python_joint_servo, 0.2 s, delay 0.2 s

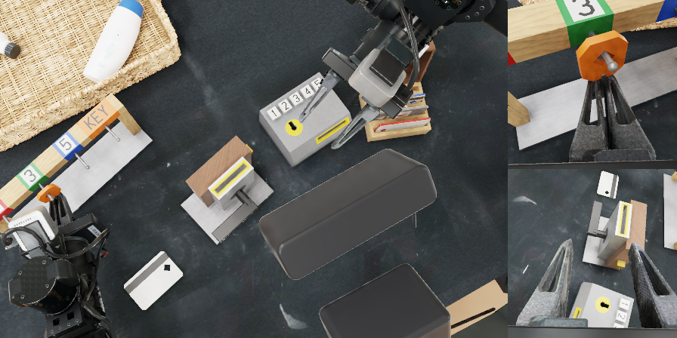R joints 27 102 -125 80 49 -91, 309 -85 242, -25 84 -49, 91 38 17, 50. L joints -5 87 -28 -65 3 2, 433 279 98, 92 -9 -38, -9 -100 2, 7. Camera 199 76 817, 18 -10 -98, -49 -87 0
right.servo_j([0.466, 1.780, -2.184, 1.392, 0.853, -1.584])
right.gripper.move(0.050)
left.servo_j([-0.087, 1.519, -0.484, -1.133, 0.048, 0.041])
left.gripper.move(0.007)

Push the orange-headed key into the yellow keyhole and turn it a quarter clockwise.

right.gripper.move(0.051)
left.servo_j([-0.094, 1.499, -0.494, -1.113, 0.054, 0.044])
left.gripper.move(0.000)
